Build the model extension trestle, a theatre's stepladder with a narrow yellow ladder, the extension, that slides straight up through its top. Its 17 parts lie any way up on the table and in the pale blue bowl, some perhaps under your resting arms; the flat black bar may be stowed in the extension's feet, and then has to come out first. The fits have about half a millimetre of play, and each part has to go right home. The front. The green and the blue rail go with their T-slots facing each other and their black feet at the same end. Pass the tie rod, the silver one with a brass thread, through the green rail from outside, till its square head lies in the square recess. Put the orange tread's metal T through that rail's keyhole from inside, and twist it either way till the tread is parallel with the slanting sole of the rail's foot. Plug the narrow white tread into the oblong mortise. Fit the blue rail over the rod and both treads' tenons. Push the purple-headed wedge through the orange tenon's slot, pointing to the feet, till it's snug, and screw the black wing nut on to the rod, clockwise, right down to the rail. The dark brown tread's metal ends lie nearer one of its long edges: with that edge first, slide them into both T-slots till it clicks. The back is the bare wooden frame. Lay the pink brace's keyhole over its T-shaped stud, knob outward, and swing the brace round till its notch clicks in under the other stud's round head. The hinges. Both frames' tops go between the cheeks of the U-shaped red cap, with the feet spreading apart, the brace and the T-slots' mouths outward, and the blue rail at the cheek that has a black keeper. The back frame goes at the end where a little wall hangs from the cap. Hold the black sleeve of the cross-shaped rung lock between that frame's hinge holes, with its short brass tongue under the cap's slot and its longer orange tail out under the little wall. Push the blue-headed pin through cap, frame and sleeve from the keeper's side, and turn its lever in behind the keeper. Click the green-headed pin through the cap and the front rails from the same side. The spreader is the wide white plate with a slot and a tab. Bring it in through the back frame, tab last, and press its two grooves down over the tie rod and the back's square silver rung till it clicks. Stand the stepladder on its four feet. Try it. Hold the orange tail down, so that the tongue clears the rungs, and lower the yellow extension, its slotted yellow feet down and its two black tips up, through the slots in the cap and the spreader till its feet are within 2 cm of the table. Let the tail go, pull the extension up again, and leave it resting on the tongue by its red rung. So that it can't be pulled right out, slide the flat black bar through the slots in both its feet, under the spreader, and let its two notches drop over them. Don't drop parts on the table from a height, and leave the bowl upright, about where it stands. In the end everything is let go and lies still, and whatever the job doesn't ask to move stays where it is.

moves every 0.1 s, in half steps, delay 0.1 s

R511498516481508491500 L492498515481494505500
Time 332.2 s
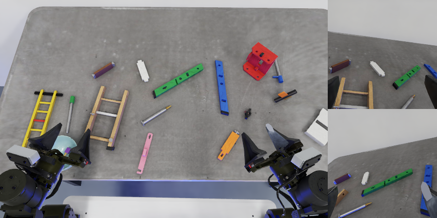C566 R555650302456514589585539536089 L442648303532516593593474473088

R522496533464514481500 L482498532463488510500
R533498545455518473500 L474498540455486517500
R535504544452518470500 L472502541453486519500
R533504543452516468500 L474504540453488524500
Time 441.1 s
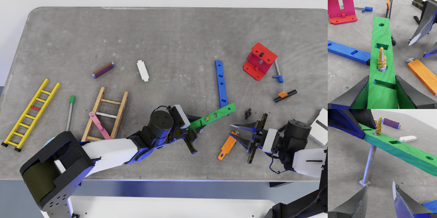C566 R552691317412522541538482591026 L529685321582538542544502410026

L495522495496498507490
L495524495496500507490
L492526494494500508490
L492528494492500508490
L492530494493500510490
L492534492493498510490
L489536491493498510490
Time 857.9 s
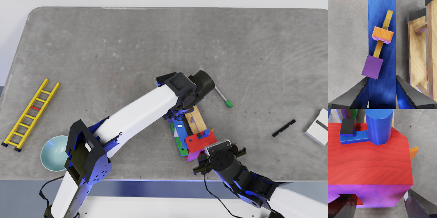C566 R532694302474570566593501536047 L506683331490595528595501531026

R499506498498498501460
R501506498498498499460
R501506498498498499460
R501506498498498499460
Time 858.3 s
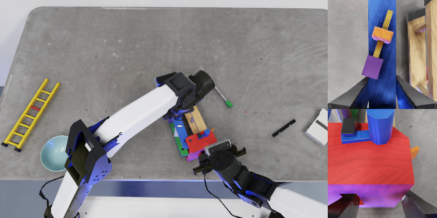C566 R532694302473570566593501537041 L506683331490595528595501531026

R501506498
R501506498
R501506498
R501506498
R501506498
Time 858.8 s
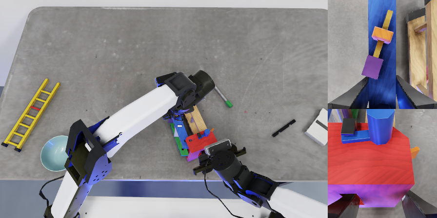C566 R532694302473570566593501537041 L506683331490595528595501531026

R501504498
R501504498
R501504498
R501506498
R501506498
R501504498
R501504496 L498500501
R499502496
R497502497499502498490 L494500502500498500490
R493500496 L492500502
R491502496498504501490 L490500503
R489502497 L491500505500496500490
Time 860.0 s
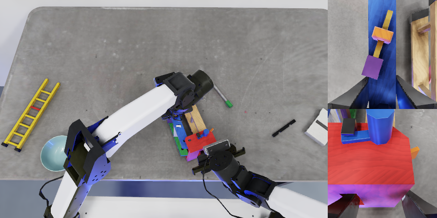C566 R531694302475570566593500536041 L504683331490595528595501532026

R487502497498504501490 L491500505
R484502496500506500490 L488500503
R482502497500508500490 L486500502500496500490
R482502497498506501490 L486500502
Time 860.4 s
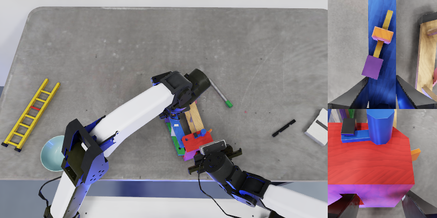C566 R529694302477570567595500532042 L502683332489595528594501534026

R482502497498506501490 L487500504
R482502497498506501490 L487500504502496499490
R482502497498508501490 L487500504
R482502497498508501490 L487500504
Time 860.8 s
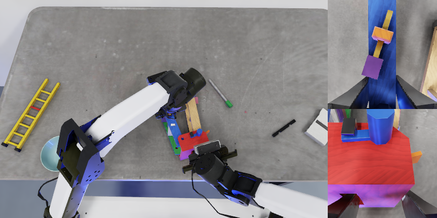C566 R525694302480571568596500528041 L499683332488595528593501536026

R482502497499508502490 L487500504
R482502497501506502490 L487500506500498500490
R482502497500506500490 L489500505
R482502497498506501490 L488500503
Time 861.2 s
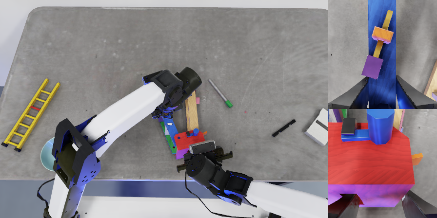C566 R522694302484570569597500523041 L496683333488595527593501538026

R482502497 L490500503
R484502494499504502490 L494500502
R486502494 L495500504
R488502495498502501490 L497500503
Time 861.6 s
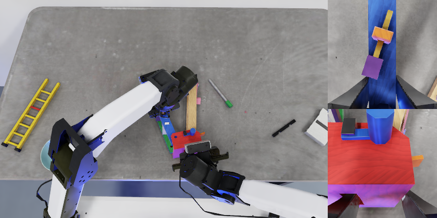C566 R520694302486570570598500520041 L494683333487595527593501538026

R491502496
R490502494 L501500502
R492502494
R495502495
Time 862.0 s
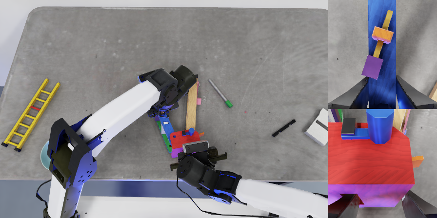C566 R520694302487570570598499519041 L494683333487595527593501538026

R495502495
R495502495
R495502495
R495502495
R495502495
R495502495
R495502495
R496502495
R497502497
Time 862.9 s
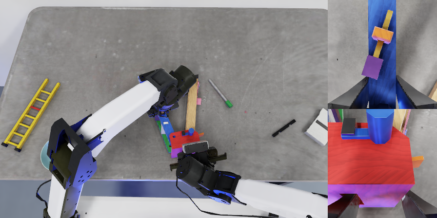C566 R519694302487570570598500519041 L494683333488595527593501537026

R497502497
R497502497
R497502497
R497502497
R497502497
R497502497
R497502497
R497502497
R497502497
hold
L500500500
R498502499498502501490
R496500499 L498500501
R494500500 L496500501
R492500500500504500490 L497500503
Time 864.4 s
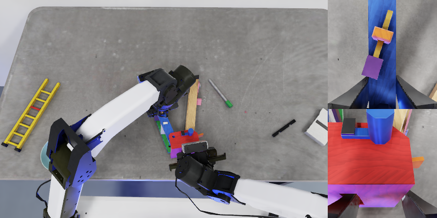C566 R519694302487571569598500519041 L493683333488595527593501537026

R492500500 L497500503
R490500501501504502490 L495500504
R488500501501506502490 L495500504
R485500500501506502490 L495500504
